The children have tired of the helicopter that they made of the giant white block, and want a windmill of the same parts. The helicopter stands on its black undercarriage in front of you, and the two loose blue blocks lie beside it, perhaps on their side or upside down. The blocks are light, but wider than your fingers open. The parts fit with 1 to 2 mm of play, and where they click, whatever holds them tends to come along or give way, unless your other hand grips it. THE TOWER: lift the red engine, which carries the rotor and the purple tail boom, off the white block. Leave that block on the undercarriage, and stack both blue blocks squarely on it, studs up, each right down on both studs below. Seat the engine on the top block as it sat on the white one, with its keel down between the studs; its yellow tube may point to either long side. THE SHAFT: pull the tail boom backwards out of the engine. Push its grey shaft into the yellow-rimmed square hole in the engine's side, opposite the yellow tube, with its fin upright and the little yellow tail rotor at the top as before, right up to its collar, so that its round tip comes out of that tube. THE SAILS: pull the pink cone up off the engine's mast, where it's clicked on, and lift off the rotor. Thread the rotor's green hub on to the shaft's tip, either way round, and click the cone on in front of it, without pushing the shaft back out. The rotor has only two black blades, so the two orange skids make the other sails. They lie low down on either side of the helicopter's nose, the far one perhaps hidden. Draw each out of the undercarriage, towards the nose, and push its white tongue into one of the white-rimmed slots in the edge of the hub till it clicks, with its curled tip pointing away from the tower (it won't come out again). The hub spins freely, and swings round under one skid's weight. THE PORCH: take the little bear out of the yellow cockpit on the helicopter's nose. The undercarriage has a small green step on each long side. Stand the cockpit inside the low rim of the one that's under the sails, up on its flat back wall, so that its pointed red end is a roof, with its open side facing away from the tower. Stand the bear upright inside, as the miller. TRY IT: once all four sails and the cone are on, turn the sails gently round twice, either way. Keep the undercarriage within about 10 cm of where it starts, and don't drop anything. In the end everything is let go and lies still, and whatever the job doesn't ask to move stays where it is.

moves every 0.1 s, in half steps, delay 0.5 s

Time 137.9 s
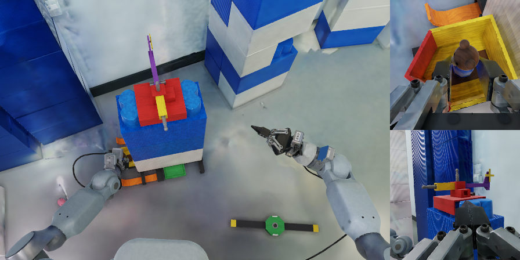C567 R554749359410476537539493592000e630734247 L432878377504578562600500493026e387777260

L473442453507498497490
L475456447507498495490
L478472448505498497490
L472488449
L473498445502496500490
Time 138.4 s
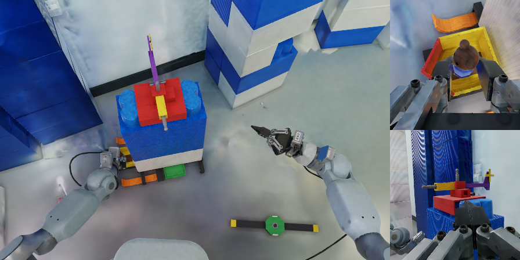C567 R554749359410476537539493592000e630734247 L428863371504577564600500494026e379771254

L471506447
L474518451501498504490
L467530456501498506490
L469536454499498506490
L467542456497500505490
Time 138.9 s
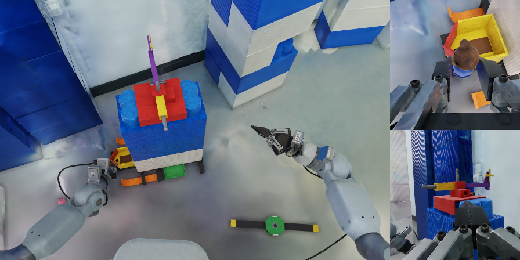C567 R554749359410476537539493592000e630734247 L422860359503575566600499496026e371764244

L467544456
L464546457497502503490
L470552457496504501490
L477548462498504498490
L479544467498502498490
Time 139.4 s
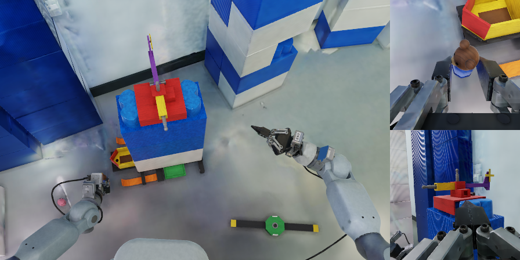C567 R554749359410476537539493592000e630734247 L415867347499576566600503498026e368760238

L486526481
L493522492498502500490
L499522496
L495524495498500498490
L497520497
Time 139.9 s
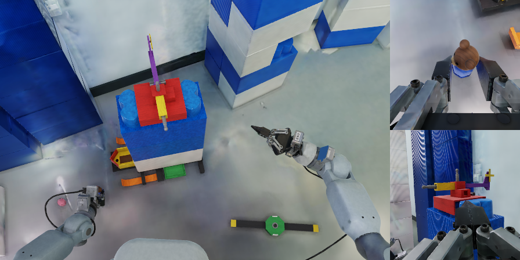C567 R554749359410476537539493592000e630734247 L409879336502577564600502495026e368759235

L496514501e510512494
L499508504
L497506505
L496508507
L498510508
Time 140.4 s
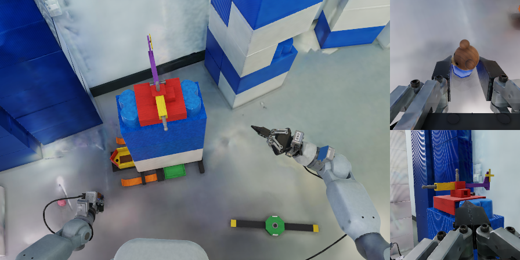C567 R554749359410476537539493592000e630734247 L408885333503578562600501494026e369761234

L500508508
L498504508
L499500506
hold
hold
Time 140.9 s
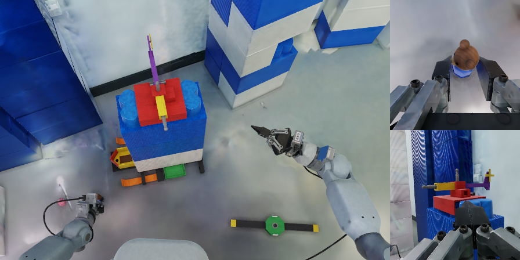C567 R554749359410476537539493592000e630734247 L408889332503578562600501494026e370763234

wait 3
L500500502500500500517
L500500502500500500517
L500500502500500498514
L503498505
L499496504
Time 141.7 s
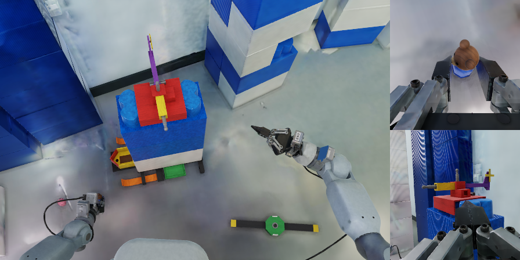C567 R554749359410476537539493592000e630734247 L408889333503578563600501494026e371764234

L500496502
hold
L499478487
L498460471
L503446478500504500500
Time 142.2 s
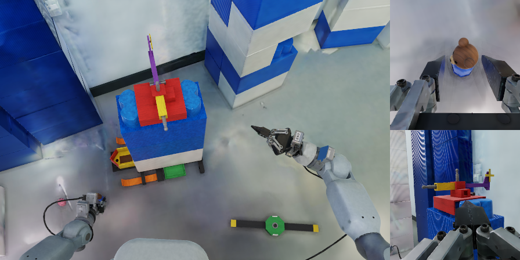C567 R554749359410476537539493592000e630734247 L408890333504578562600500494041e370762234

L510442492500508500500
L510444531504514499484
L512450558504518499484
L506460575506518499488
L503466580509518498500
L496478567507516497500
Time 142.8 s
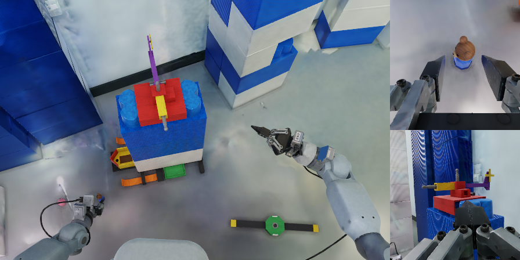C567 R554749359410476537539493592000e630734247 L407880330504578563600501492041e366757233

L493482568506518499500
L495486571506520499500
L495486569504516499500e513522525
L501492564502516500500e516526528
L505490562502514500500
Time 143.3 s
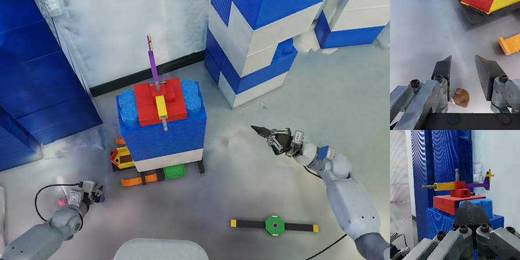C567 R554749359410476537539493592000e630734247 L410871345517574565597499476026e364754239

L504490558502510500500
L506496540500508502500
L513502527500508502500
L516502520
L515504514498504502500
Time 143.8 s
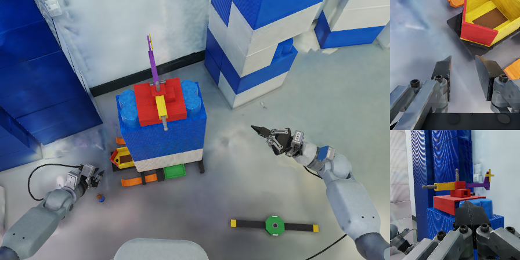C567 R554749359410476537539493592000e630734247 L411868362528572563592499461026e367757245

L512504509
L510502510
L510504508500502500500
L512504509498504502500
L512502509
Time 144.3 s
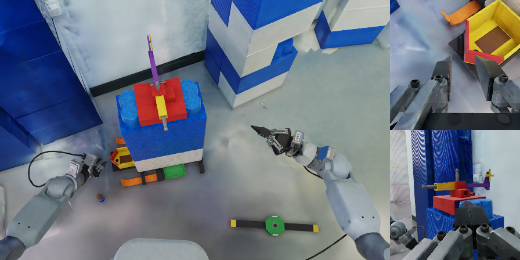C567 R554749359410476537539493592000e630734247 L414867369530573562590500456026e370760251

L509500506
L502504498
L499504496
L501504496
L501504496
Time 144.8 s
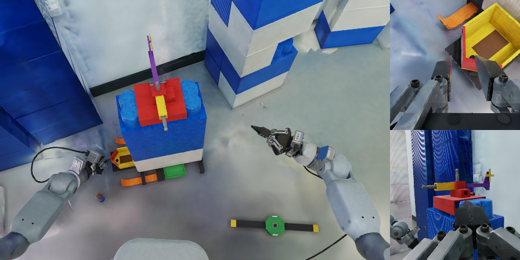C567 R554749359410476537539493592000e630734247 L416867372531573560589500454026e371762253

L501504496
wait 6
L509516516502502500500
L514530528
L513528525
L503522523
L504518521
L508516518
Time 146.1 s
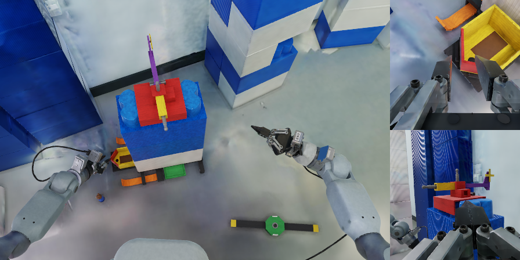C567 R554749359410476537539493592000e630734247 L417868373531573560588501453026e372763255

L505514515
L503512515
L500506510
L500504508
L502506511
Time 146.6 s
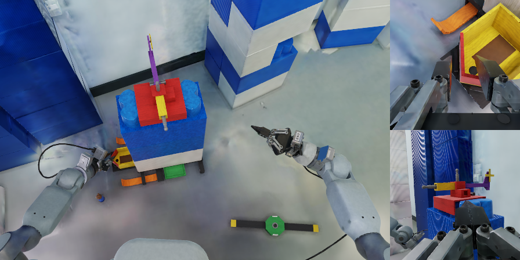C567 R554749359410476537539493592000e630734247 L420875377532573560588501453026e378768259

L506508511
L504506511
L500502508502502500474
L499500504502502500474
L498500502500500500484
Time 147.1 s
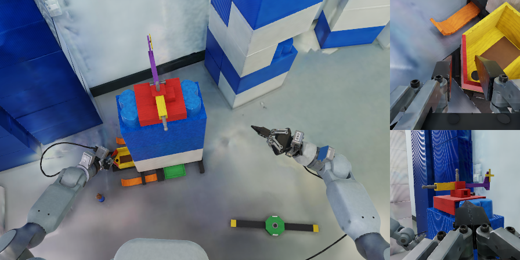C567 R554749359410476537539493592000e630734247 L421878380531573560588501453026e380770262

hold
hold
hold
hold
hold
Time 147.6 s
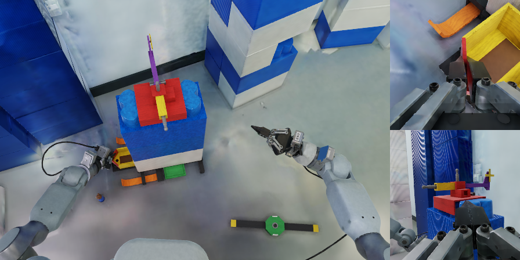C567 R554749359410476537539493592000e630734247 L422878381532573560588501452004e381770263

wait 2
L500482502
L500464502
L499448494504504501497
L498444483508508502497
L492456459513516507497
L489468445516522510497
L493484427518526512497
L498492422519530514497
L507492422519530518497
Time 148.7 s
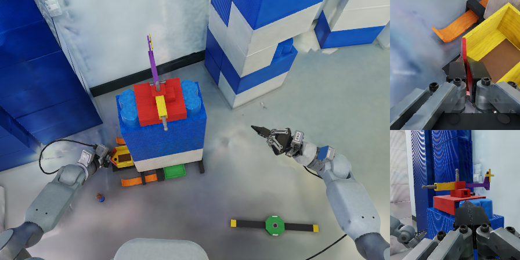C567 R554749359410476537539493592000e630734247 L420869378533572561586504449004e375765258

L507488428519530518497
L518480434519530518497
L519480439516528520497
L531476443516528520497
L534474446518528520497e484470478
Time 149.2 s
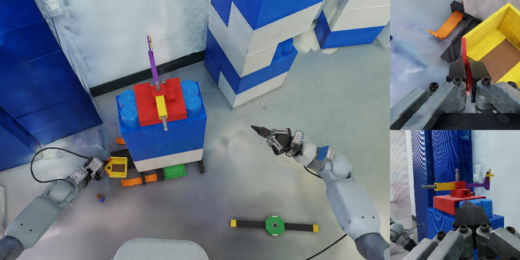C567 R554749359410476537539493592000e630734247 L417865364538566565572523434004e367756250

L538474449518528520497e488472481
L538472455519528518497
L541470464518528520497
L543474462518526520497
L550472468518526520497
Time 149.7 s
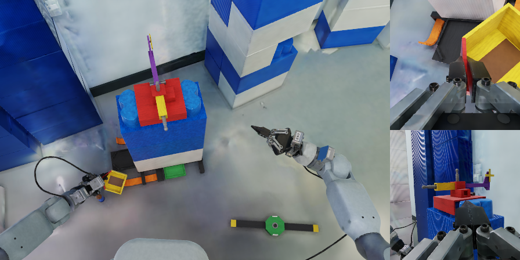C567 R554749359410476537539493592000e630734247 L421860350542563565546547425004e361746245

L550474468518526520497
L554474477520526521497
L554478479522524521497
L558480488522524519497
L563482491522524519497
